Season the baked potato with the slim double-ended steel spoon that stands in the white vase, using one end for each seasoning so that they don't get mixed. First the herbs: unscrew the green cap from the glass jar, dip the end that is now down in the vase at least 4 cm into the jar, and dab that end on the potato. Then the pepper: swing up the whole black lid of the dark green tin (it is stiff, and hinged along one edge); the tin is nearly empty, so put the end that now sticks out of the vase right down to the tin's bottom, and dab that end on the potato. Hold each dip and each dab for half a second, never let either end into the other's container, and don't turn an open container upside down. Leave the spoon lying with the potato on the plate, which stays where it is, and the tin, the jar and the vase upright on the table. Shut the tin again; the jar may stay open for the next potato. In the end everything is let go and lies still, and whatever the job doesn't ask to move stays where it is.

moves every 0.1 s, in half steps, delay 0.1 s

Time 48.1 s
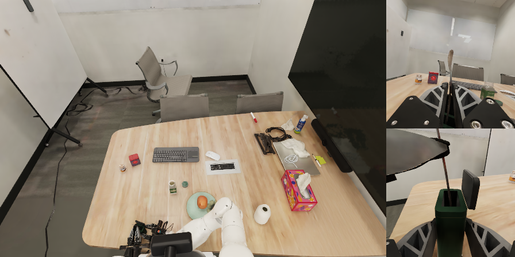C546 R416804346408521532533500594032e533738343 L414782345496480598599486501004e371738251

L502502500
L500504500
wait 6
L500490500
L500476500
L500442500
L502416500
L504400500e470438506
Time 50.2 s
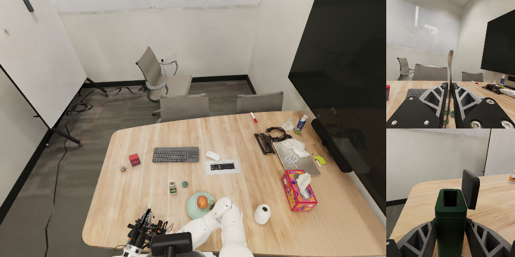C546 R416804346408521532533500594032e533738343 L440754356538484591591488460004e361722263

L609500553502552504497
L609500553502552502497
L608500555502552502497
L606502557502552504497
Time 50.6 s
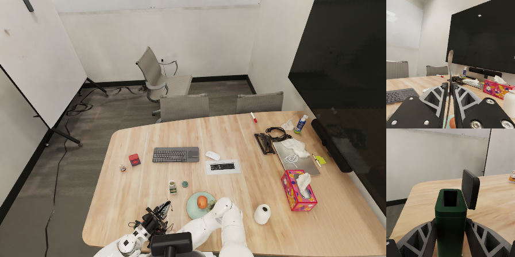C546 R416804347408521533533500594032e533738343 L464756366571486569568489427004e365736267

R498500496 L606504557500552504497
R495500490 L500500500500500500497
R486496475500492500490 L500500500500500500497
R497498492 L539500511502518502497
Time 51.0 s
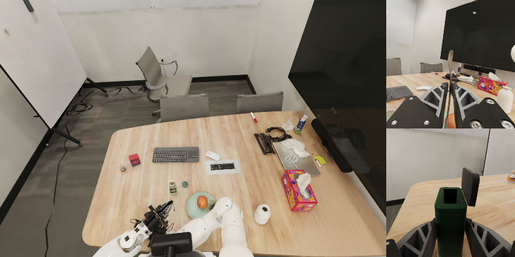C546 R417804348408521533534499594032e533738343 L466758366574488566564488425004e367738269

R497498492 L511498509502506500497
R487494481 L498496498
R491496485 L494494500e496494500
R493496487 L498496498
